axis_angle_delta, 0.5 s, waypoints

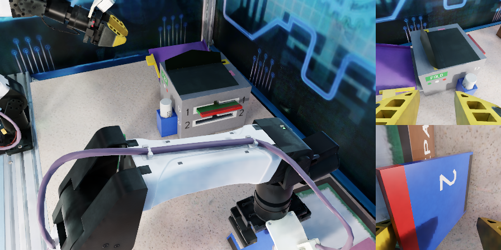R 441 -300 110, 14 -1 -99, -99 4 -14, 76. L 330 267 261, 84 -34 -42, -37 -93 0, 33. Camera 160 -514 658, 32 67 -67, 91 -41 3

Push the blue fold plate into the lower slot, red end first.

right position: 0.4 0.1 0.1; rotation: 0.05 -1.00 0.00 4.1; gripper: 7.4
left position: 0.0 0.1 0.0; rotation: 0.94 0.32 0.16 0.5; gripper: 3.4
